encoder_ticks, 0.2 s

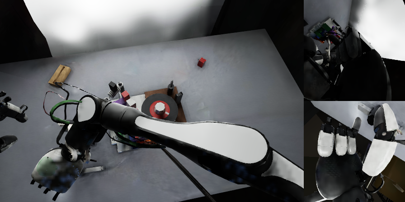R joints -20 -127 115 -119 69 -11, 332 233 59, -13 -10 -99, 68 -74 -1, 36, tips 43 104 69, 46 43 75, 27 74 4, 40 74 -9, 51 73 -27. L joints 72 -34 72 -163 67 -156, 414 313 190, -21 -64 -74, 79 -56 26, 34, tips 35 -103 70, 35 -43 71, 12 -75 5, 24 -77 -10, 38 -77 -26. Camera 224 18 640, 42 -7 -90, -16 -99 0
1823,600,3360,693,2832,1928,36,43,104,69,46,43,75,27,74,4,40,74,-9,51,73,-27,2870,1664,2870,198,2813,276,34,35,-103,70,35,-43,71,12,-75,5,24,-77,-10,38,-77,-26

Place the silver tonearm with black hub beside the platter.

1823,583,3382,697,2843,1924,40,43,103,69,46,44,74,27,74,4,40,74,-9,51,73,-27,2883,1661,2880,188,2824,276,40,35,-102,70,35,-44,71,12,-75,5,24,-77,-10,38,-77,-26
